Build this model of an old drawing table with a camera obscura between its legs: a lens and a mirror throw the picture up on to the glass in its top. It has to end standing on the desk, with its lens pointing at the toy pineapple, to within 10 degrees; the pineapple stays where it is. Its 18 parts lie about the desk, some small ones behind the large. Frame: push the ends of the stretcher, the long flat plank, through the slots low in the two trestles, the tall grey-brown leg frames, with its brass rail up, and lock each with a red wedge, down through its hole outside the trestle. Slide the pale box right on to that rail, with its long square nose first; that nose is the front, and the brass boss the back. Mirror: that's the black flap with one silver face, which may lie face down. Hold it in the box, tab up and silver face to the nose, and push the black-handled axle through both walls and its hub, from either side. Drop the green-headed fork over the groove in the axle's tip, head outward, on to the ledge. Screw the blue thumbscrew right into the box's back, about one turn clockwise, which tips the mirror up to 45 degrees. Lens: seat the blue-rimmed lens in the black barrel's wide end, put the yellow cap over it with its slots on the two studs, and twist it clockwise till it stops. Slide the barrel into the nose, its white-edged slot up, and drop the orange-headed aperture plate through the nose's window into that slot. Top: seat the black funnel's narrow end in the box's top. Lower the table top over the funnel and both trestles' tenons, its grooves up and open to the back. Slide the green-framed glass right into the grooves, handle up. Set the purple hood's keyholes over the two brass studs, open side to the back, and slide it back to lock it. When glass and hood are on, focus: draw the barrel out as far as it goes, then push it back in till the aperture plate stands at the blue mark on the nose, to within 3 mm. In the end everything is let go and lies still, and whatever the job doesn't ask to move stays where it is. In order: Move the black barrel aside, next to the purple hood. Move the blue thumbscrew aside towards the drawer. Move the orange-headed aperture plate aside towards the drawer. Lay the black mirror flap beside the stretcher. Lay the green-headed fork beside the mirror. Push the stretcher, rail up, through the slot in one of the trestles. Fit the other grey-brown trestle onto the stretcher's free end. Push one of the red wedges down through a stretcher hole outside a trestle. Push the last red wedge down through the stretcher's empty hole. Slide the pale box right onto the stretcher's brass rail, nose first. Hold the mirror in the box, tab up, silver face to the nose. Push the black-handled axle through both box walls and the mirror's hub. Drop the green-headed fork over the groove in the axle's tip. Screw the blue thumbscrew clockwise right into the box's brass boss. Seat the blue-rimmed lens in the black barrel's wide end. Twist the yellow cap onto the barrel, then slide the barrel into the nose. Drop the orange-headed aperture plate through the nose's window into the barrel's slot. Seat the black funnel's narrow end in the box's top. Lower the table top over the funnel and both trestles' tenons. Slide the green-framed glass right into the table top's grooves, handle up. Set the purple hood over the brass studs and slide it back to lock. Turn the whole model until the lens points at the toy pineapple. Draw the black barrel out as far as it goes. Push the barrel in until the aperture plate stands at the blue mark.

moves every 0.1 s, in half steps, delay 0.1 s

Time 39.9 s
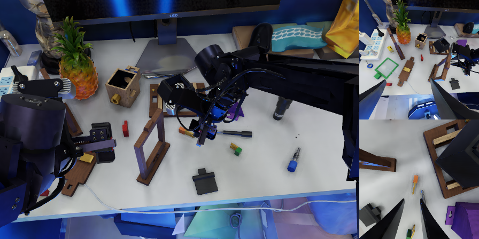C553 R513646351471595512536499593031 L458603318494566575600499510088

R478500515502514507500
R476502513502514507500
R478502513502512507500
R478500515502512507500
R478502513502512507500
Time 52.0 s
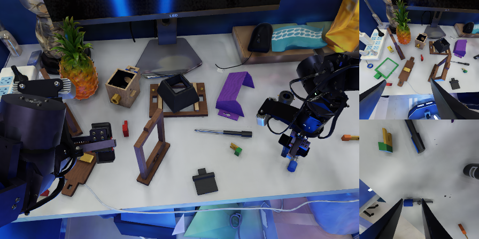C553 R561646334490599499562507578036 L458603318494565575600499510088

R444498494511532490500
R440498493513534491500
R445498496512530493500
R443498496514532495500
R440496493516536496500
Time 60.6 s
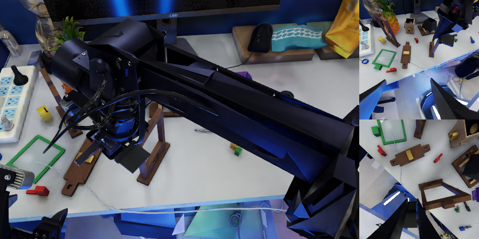C553 R472617319480597514561500580017 L447614292519564574597500475088

R435538496505474505490
R438542499504474507490
R442546500506474508490
R460526502506484508490
R466526504506486508490
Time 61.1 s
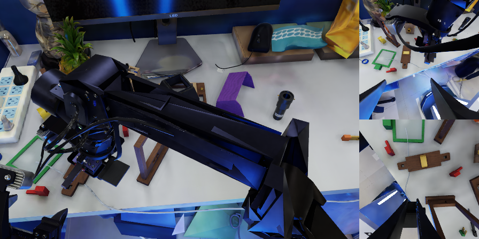C553 R462630317479597510546501589017 L447614292519564574597500475088

R466532504504484507490
R467554502504482507490
R471560501504482507490
R472550503506482510490
R471530507506486510490
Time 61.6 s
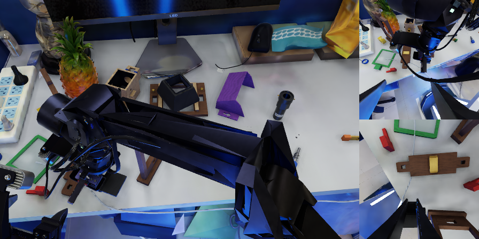C553 R459644316477597507535501594017 L447614292519564574597500475088

R477522509506490510490
R482518508504494507490
R483514508504496507490
R483510508504498507490
R486508507504498507490
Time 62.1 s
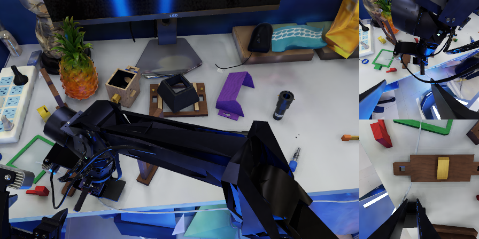C553 R457651316476597507530501595017 L447614292519564574597500475088

R485506509504498507490
R485500509504498507490
R485500509504498507490
R486504507503498505490
R486502507503500505490
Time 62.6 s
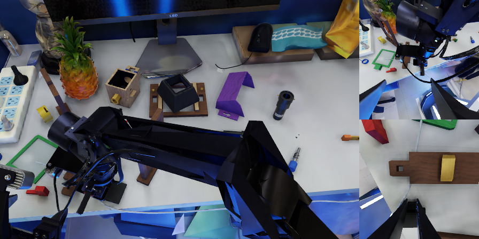C553 R457654316475597507529501596017 L447614292519564574597500475088

R486498507503500505490
R488498507503500505490
R488498507503500505490
R488498507503500505490
R488498507503500505490
R490500506
R493498504
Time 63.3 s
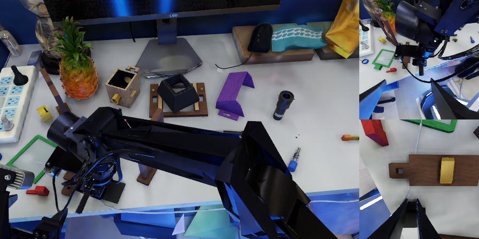C553 R456654317473596508529501596017 L447614292519564574597500475088

R495498503
hold
hold
hold
R500500500502500500516
R500500500500500500516
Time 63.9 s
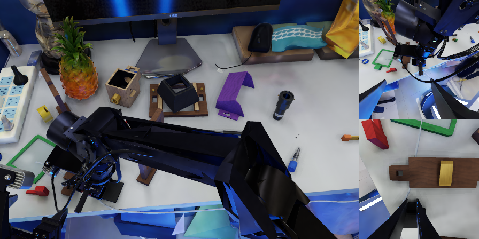C553 R455654317473596508529500596019 L447614292519564574597500475088

R500500500500500500513
R501498494
R501498494
R501498494
R501498494
R510468492
R519436490
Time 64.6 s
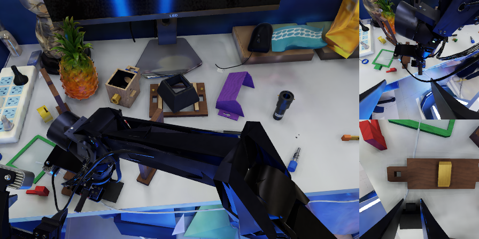C553 R457652316474596507529501596032 L447614292519564574597500475088

R517420496500504506500
R509420504501506511500
R512420509500510515500
R518416511500514516500
R535400517502518525500
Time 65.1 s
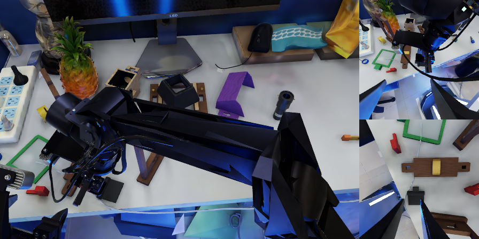C553 R460636316468594507533504594032 L447614292519564574597500475088

R548394521503520530500
R563400526504520532500
R575410531506520533500
R575436529508516527500
R567452529509512523500
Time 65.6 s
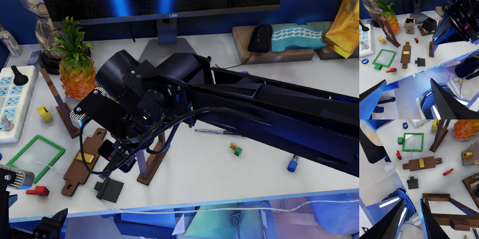C553 R479616320450585514545511589032 L447614292519564574597500475088

R561464526509510521500
R536474520509506515500
R536478520509506515500
R550482521510506517500
R571480530512510519500
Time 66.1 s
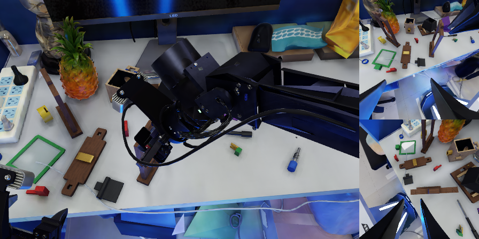C553 R491613321443580519548514586032 L447614292519564574597500475088

R543478525511506515500
R540486521511504513500
R553496520511504515500
R571496528513508516500
R542490523512506511500
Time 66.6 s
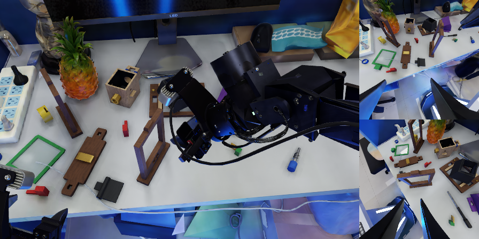C553 R507613326437573527553515584032 L447614292519564574597500475088

R538496520514504512500
R551506519515504514500
R570510526515508514500
R540498522514504512500
R538504520515502512500
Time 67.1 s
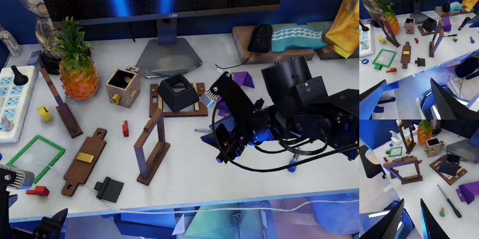C553 R518616328434567534556514582032 L447614292519564574597500475088

R548516521517504513500
R564526525517506513500
R536508520515502508500
R532512519516502508500
R541526519518504511500
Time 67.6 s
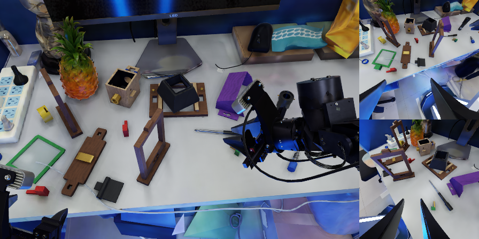C553 R529622330430559540557512581032 L447614292519564574597500475088

R554542522520508511500
R532520521516504508500
R524522519519502507500
R529538518521502507500
R537556516519506507500
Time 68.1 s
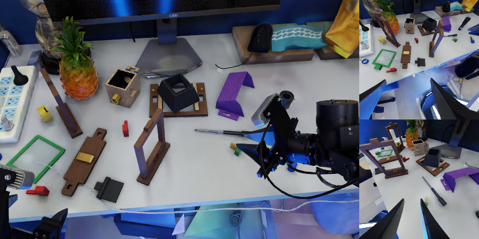C553 R538634332429551548560510579032 L447614292519564574597500475088

R524526519517504504500
R514518518519502505500
R511524515517502504500
R512532509514504503500
R511520513514504503500
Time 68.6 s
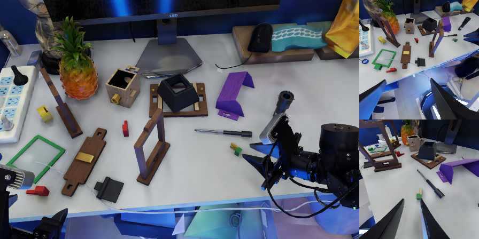C553 R542644333429545553562505578032 L447614292519564574597500475088

R507508512512502503500
R506506510510502502500
R504508507510502502500
R504512507508502502500
R504508509508502502500
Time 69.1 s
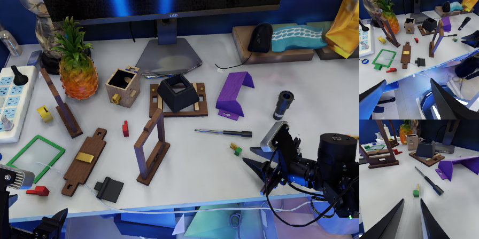C553 R543648334428542556563503578032 L447614292519564574597500475088

R504506507508502502500
R505508505508502502500
R505506505506502501500
R502498507506502501500
R502494507
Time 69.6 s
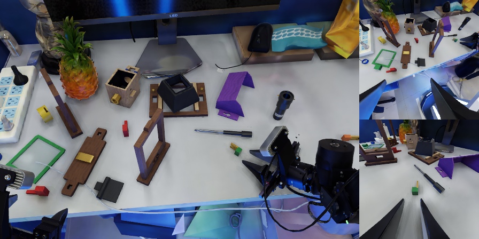C553 R543651334428540557563501578032 L447614292519564574597500475088

R503496505
R503496505
R503496505
R501496504
hold
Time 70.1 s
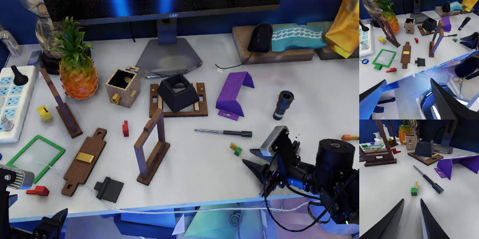C553 R543650335429539558563501577032 L447614292519564574597500475088

hold
hold
hold
R492506506
R484510513
R482510516
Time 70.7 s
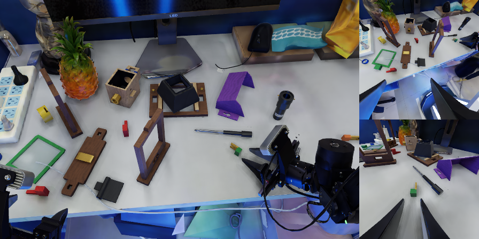C553 R542651336428539558563501578032 L447614292519564574597500475088

R486508515
R491508512500500500500
R496506509
R494504507
R490504508
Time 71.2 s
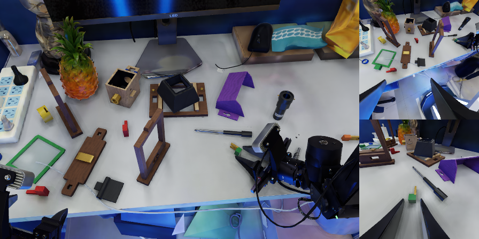C553 R539653338428538557563501578032 L447614292519564574597500475088

R489506510
R494506509
R499504506500502498469
R501502504500502498469
R501502502500502498482
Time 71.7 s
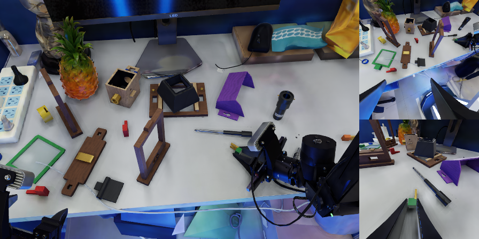C553 R538653340428538557562501578013 L447614292519564574597500475088

R502502500499502498488
R502502500499502498488
R502502500499502498488
hold
hold
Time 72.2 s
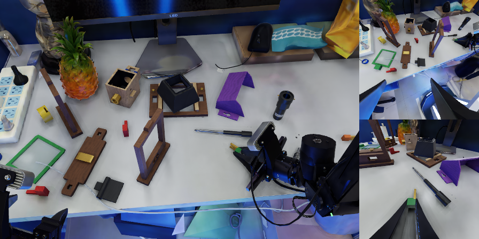C553 R538653340428539558563501578014 L447614292519564574597500475088

hold
hold
R501482494500498500490
R501460488
R487464462502490500490
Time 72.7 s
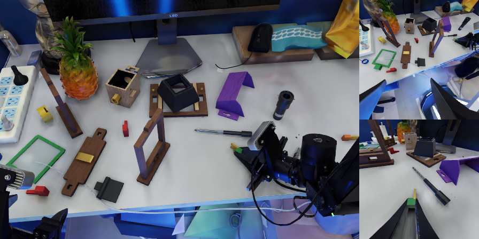C553 R538650339429540558563501578014 L447614292519564574597500475088

R475484438500482500490
R467496428500478500490
R451492440501480502490
R439490447503482503490
R435488455503486503490
